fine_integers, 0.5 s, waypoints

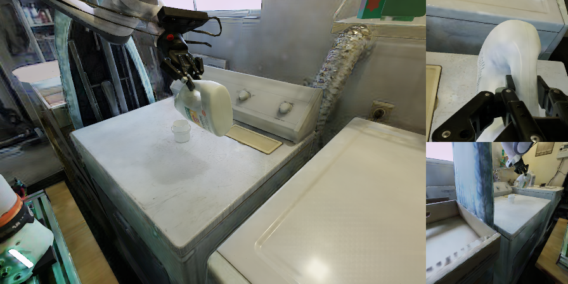R 515 -123 238, -9 -77 -63, -99 0 14, 29. Camera 160 -595 424, 55 64 -53, 74 -67 -5
51506,-12340,23846,17153,-16024,6609,2891

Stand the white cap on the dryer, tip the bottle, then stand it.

51945,-15248,22490,17823,-21926,4108,15
